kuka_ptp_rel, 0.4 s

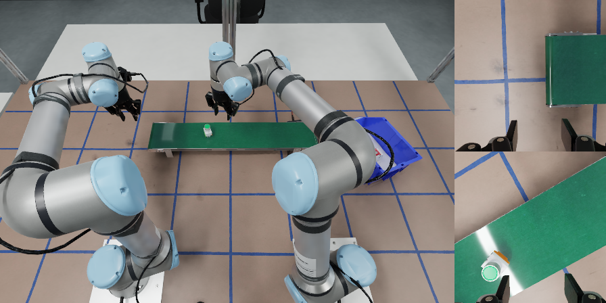R joints 114 -63 72 -100 -91 53, 575 27 149, 0 -1 -100, -48 -88 0, 56. L joints -72 -94 -97 -77 90 18, 537 398 179, 0 0 -100, 0 -100 0, 47. Camera -106 10 956, 53 0 -85, 0 -100 0

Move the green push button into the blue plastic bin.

R: PTP_REL {A1 1.55, A2 3.59, A3 -0.73, A4 -2.97, A5 0.17, A6 1.01}
R: GRIP(56.4)
L: GRIP(47.2)
